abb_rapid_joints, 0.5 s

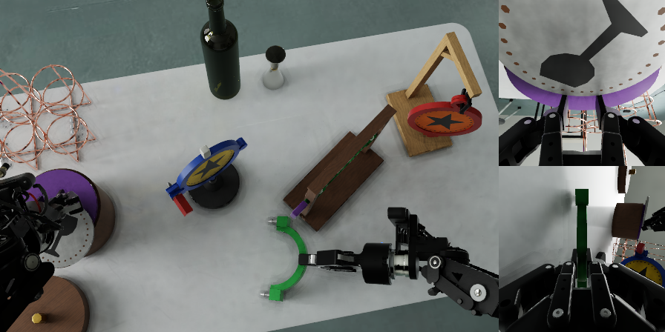R joints 23 -26 26 63 -72 34 29, 295 -91 39, 22 88 -41, 10 40 91, 13. L joints -70 51 6 -87 52 -14 35, 459 361 130, 54 8 -84, -16 99 0, 36. Camera 202 34 1011, 29 -4 -96, -14 -99 0
T_ROB_R: MoveAbsJ [22.6,-26.5,26.2,63.2,-72.0,33.9,29.3], vmax, fine, tool0;
T_ROB_R: g_MoveTo 13.3;
T_ROB_L: MoveAbsJ [-70.0,51.4,5.9,-86.6,52.3,-14.0,35.3], vmax, fine, tool0;
T_ROB_L: g_MoveTo 36.3;

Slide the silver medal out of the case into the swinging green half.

T_ROB_R: g_MoveTo 0.0;
T_ROB_L: MoveAbsJ [-71.5,52.2,8.7,-88.3,51.4,-12.3,35.4], vmax, fine, tool0;
T_ROB_L: g_MoveTo 36.0;
